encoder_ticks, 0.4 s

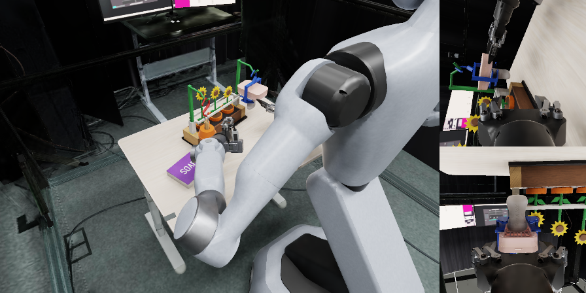R joints -62 53 -18 96 -159 -30 -34, 510 -125 176, 96 25 13, -25 97 0, 89. L joints 64 -40 1 -102 45 -19 3, 452 75 127, 57 -75 -34, -35 15 -92, 69. Camera -252 611 825, 62 -41 -67, -56 -83 -1
1341,2650,1847,3140,235,1709,1659,89,2772,1589,2062,888,2562,1833,2087,69

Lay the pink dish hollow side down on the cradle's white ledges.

1308,2612,1832,3179,256,1669,1644,90,2862,1678,2016,810,2529,1852,2045,70
